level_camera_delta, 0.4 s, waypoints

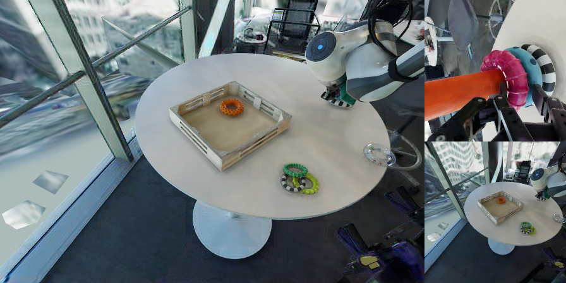R 480 406 656, 65 61 46, -49 79 -35, 38. Camera 479, 1 73 69, 100 -1 0

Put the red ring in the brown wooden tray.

R500501499499500501470
